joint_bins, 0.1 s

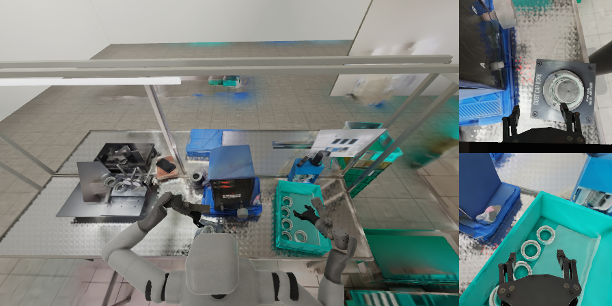R joints -26 41 58 -118 14 55 70, 360 -437 201, 76 31 -57, 38 -93 0, 72. L joints -64 63 54 -121 -22 50 -79, 325 120 165, 0 -49 -87, -100 8 -4, 72. Camera -51 -53 1168, 66 2 -75, 0 -100 -2

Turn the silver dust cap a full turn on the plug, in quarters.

128 128 128 128 128 128 128 255 93 118 163 124 125 139 128 255
